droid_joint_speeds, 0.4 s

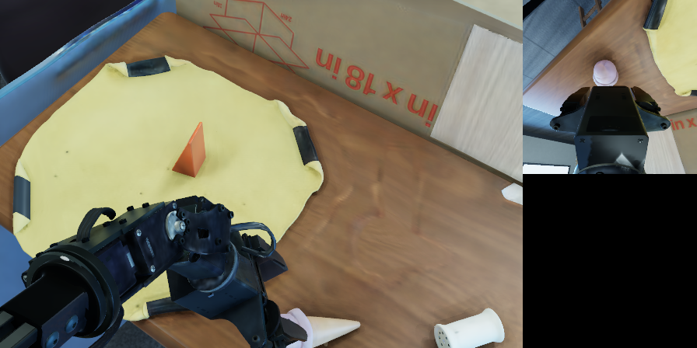R joints 11 -30 59 -34 45 -109, 199 -31 71, 37 -33 -87, 64 77 -2, 55. Camera 13 -152 549, 47 35 -81, 59 -81 0

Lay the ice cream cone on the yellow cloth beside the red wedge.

[-0.18, -0.02, 0.08, 0.03, -0.16, -0.21, 0.00]
